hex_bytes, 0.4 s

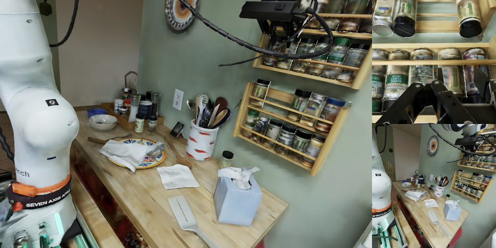R 298 -53 689, 51 71 49, -69 -1 72, 46. Camera 514, 6 37 93, 98 -17 0

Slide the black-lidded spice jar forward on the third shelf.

73C7F88C880080080077A
